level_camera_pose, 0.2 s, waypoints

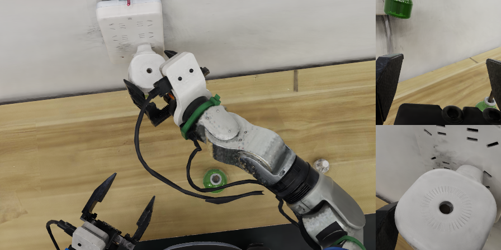R -58 800 271, -64 34 68, 76 16 63, 74. L -87 860 93, 50 0 86, 86 1 -50, 65. Camera 1043, 0 97 23, 100 0 0
R485700318436534568576516563074 L478715273550500586586501450065

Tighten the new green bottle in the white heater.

R486701317436535568576516563076 L478715273550500586586501450066
